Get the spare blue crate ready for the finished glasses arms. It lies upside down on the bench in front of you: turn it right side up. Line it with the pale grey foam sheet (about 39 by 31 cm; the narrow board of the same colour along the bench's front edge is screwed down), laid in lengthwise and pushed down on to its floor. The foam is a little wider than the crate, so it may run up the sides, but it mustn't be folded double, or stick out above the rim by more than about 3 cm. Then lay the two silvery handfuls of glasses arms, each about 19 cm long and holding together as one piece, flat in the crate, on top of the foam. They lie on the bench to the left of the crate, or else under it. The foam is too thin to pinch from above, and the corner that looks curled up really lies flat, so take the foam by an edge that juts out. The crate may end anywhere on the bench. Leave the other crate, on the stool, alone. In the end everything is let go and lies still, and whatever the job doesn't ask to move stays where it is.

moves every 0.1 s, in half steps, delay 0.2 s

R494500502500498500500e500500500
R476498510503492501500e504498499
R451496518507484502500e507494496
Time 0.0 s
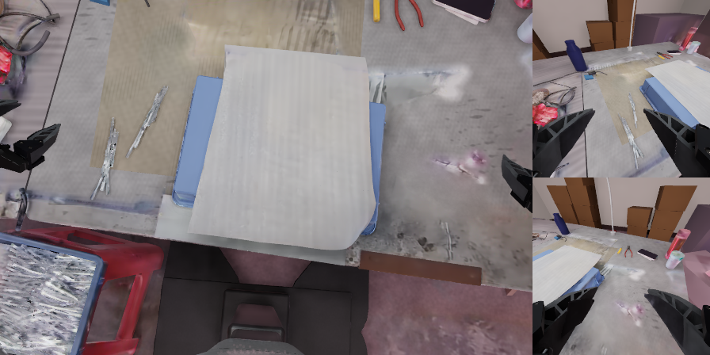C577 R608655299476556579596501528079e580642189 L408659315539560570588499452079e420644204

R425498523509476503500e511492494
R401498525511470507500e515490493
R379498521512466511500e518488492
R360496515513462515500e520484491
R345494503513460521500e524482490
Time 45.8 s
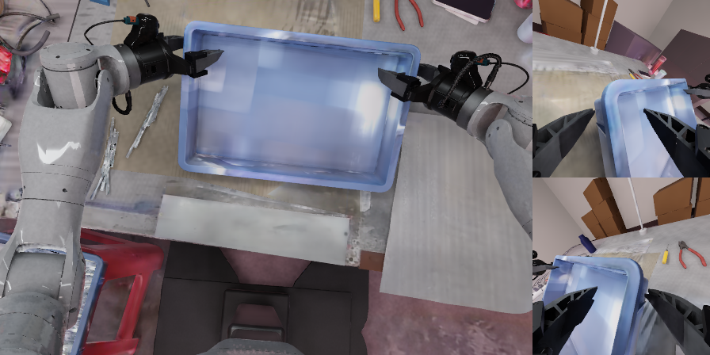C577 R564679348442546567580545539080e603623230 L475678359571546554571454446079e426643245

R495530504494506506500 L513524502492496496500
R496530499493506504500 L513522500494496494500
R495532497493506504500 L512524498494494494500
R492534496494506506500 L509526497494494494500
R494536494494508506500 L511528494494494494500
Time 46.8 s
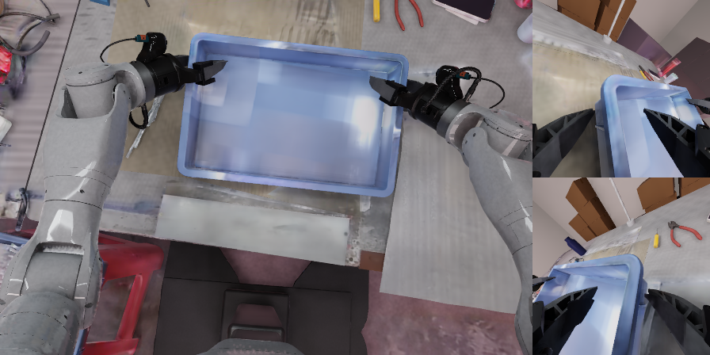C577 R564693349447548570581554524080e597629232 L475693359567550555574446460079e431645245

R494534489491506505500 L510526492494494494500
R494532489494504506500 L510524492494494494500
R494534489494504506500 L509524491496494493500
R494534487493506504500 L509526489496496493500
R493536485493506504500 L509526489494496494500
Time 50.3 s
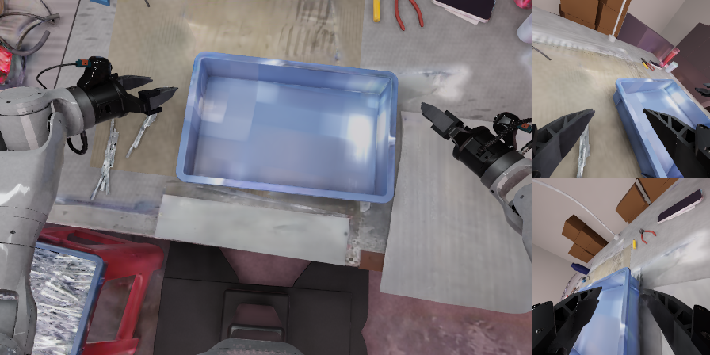C577 R583682328455541579569573501065e609621206 L450688343565554553576456452079e411640229

R524492477499508503500 L475494483505506509489
R524492477497508505500 L478494484505506509500
R524492477497508505500 L474494485505506509500
R523492475497508503500 L474490485507506508500
R518496479499506503500 L477494489504504507500
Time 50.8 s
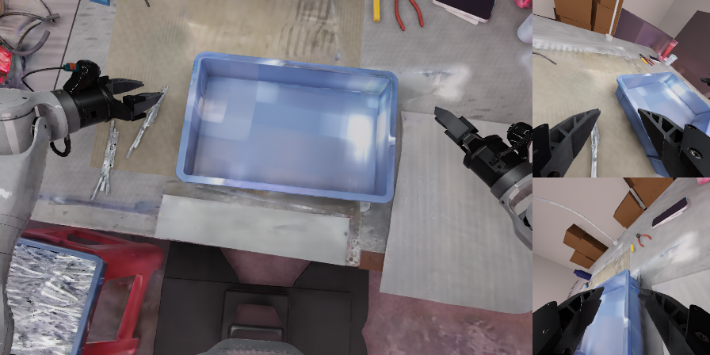C577 R587678324458538582564577497059e610617201 L445686339564556552575464445060e405636227

R519496481499506503493 L477494489504506507480
R523492480497508503492 L475492487505506509480
R524490477497508503500 L472492486505506509489
R522492476497508505500 L474492485507506508500
R522492476497508505500 L472492486505506509500
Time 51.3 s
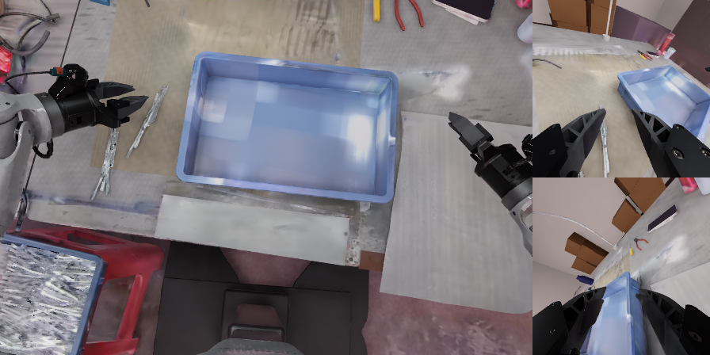C577 R591674320461536585560580494051e612613196 L440684336564558551574471439041e401633224

R522492476497508503500 L474492485505506509500
R519496481499506503500 L478492491505506509500
R517496482499506503493 L479494488504506507479
R521492480497508505493 L477490487507506508479
R522490476497508505500 L472492486505506509489
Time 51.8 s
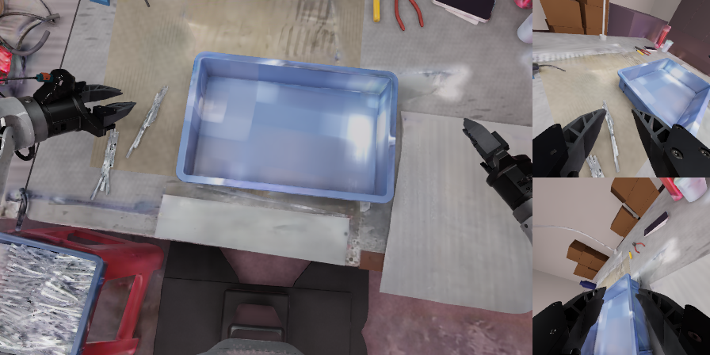C577 R594670315464533587555583491048e613608191 L435682332563560550572479434032e397629221

R522492476497508505500 L474492485505506509500
R518494479497508505500 L475492487505506509500
R517494482499506503500 L479492488504506507500
R517494482499506503500e499486484 L478492491504504507500
R512498485 L485496492504502505500
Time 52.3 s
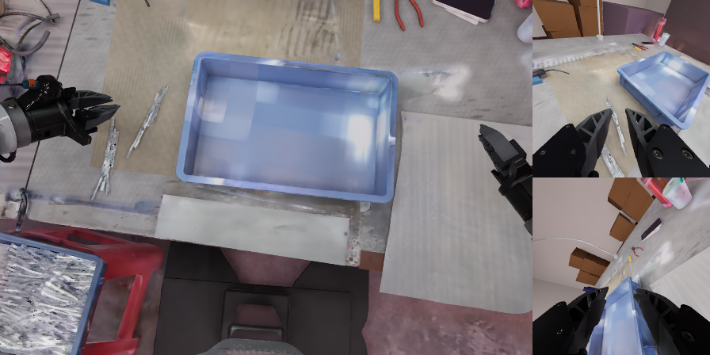C577 R598666311468531589551585488045e612606186 L431680329562561549569486429021e394626219

R508506491 L485496494504502505480
R505506496 L485494492504504505480
R506506498 L483494493504504505492
R506506498 L485496492504504505500
R506506498 L485496494502504506500
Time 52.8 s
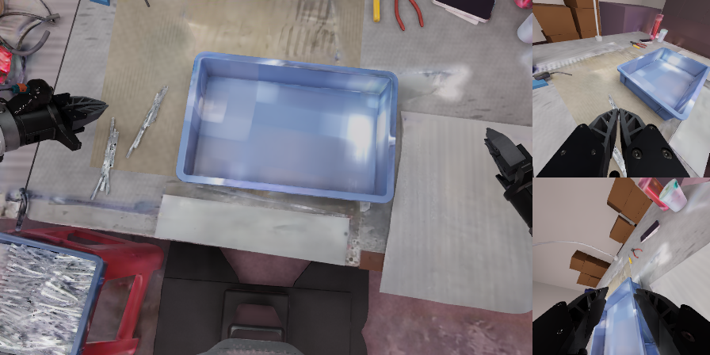C577 R599665309469530590549586488045e612605184 L427679327561562549567491427000e392623217

R506504498 L487494494
R504502499 L488494496503502503500
L490496495
L488496496503502503500
L488496496504502505500
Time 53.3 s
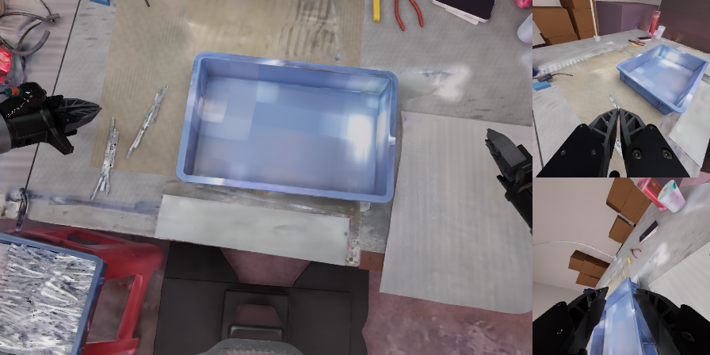C577 R600666309470531590549586487045e612604184 L425678325561563548565494425000e391621216

L488496496
L489496497501502504500
L489496497503504503500
L489496497503502503500
L486498496501500504500
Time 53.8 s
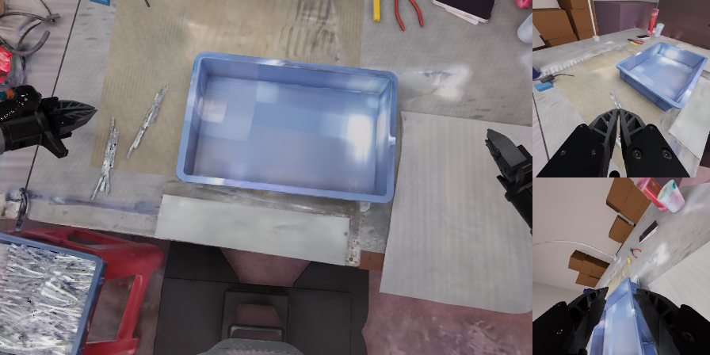C577 R600666309470531590549586487045e612604184 L423677324561563548563497423000e390620215

L488496496502502506500
L491496497
L496498499
hold
hold
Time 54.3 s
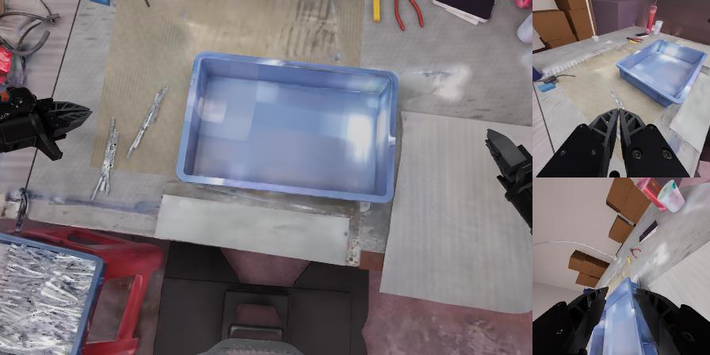C577 R600666309470531590549586487045e611605183 L421676323560565548563499422000e389619214

L496498501
L496498501
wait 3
R503504497501502502500e497504497
R513514483503508508500e486514484
R527530461505518515500e472526465
R538548437507526521500e456536449
R542564412508534525500e439544438
R542576391509540527500e424546430
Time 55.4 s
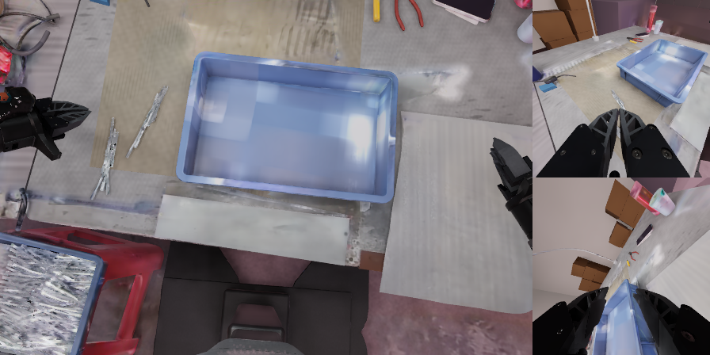C577 R605670302477525594540591486045e605609177 L421676323559565548563500422000e389619214

R533584371509544527500e409544429
R521590354509546527500e397540431
R503588343506548525500e388534436
R484584339505548522500e382524442
R466574341504546518500e381516453
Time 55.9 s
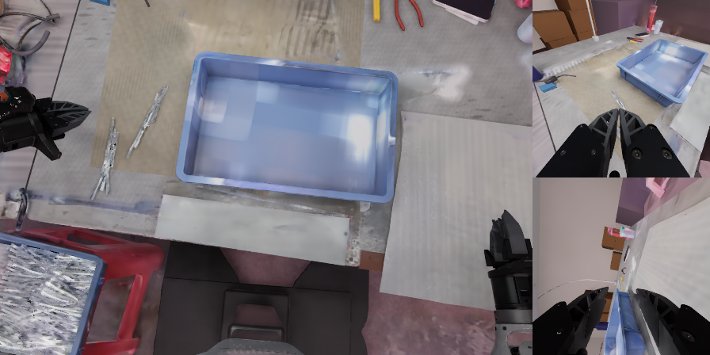C577 R612687274507514599515598485045e587619163 L421676323559565548563500422000e389619214

R451564352503542514500e387510464
R442552370502538512500e397504475
R444540394501530510500e415500484
R453526423500522506500e435498490
R470514455499514503500e460496494
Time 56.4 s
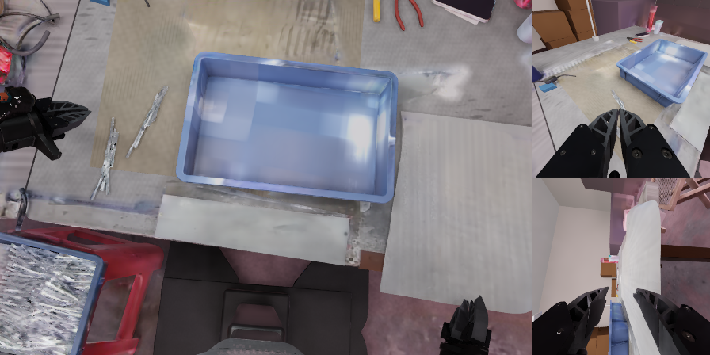C577 R602703235543513589495599488045e559622153 L421676323559565548563500422000e389619214

R484506484e484498497
R495502497
hold
hold
hold
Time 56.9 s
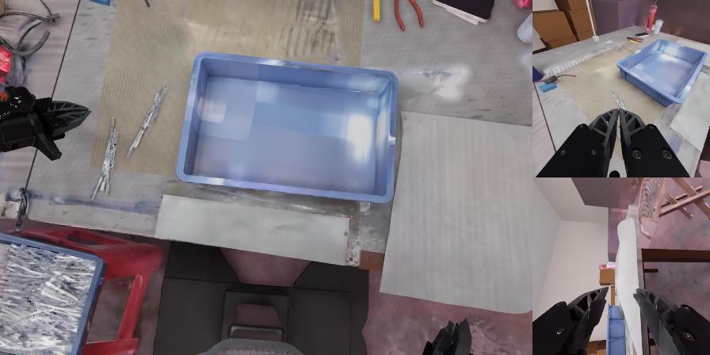C577 R598705229548514587493599488045e552623153 L421676323559565548563500422000e389619214

hold
R499510504
R502522506
R503528509
R504528511
R502526512
R505520515
R506516519
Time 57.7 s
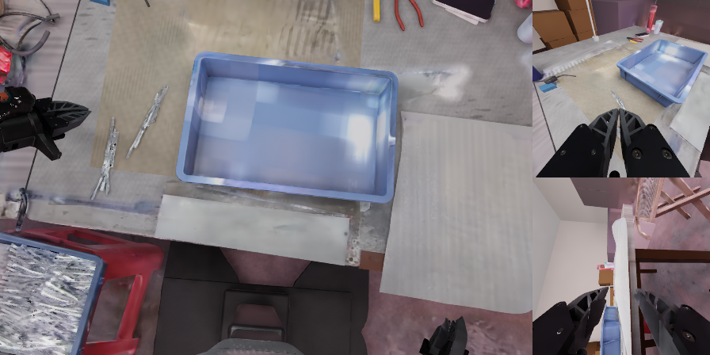C577 R599711230549514586493599488045e553627156 L421676323559565548563500422000e389619214

R507512521
R506512519
R505508515
R505504515501498502480
R507502515501498502480
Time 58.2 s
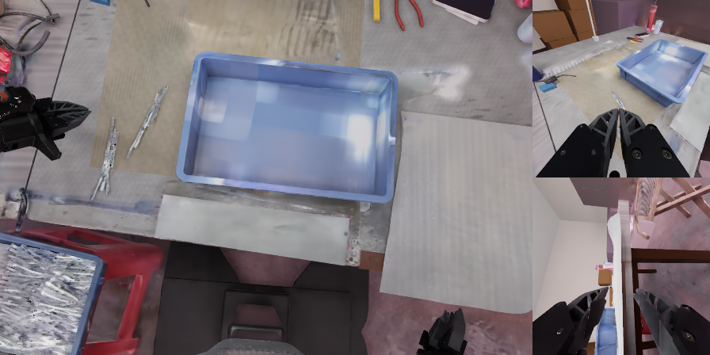C577 R601715233548514586494599488045e555630159 L421676323559565548563500422000e389619214

R507500515500498500489
R507500515
R507498515
R507498515
R506498513
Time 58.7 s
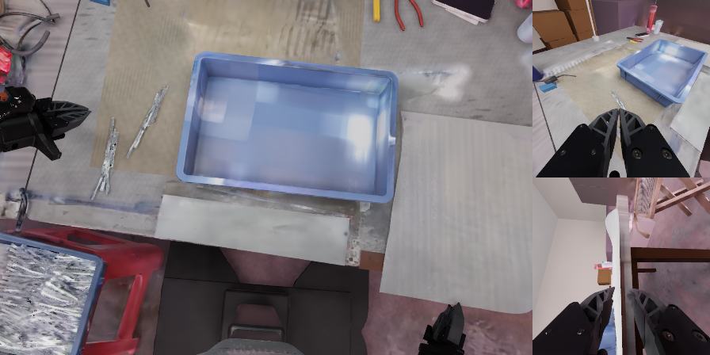C577 R602715236547515587493599487025e556631160 L421676323559565548563500422000e389619214

R506498513
R506498513
R506498513
R506498513
R506498513
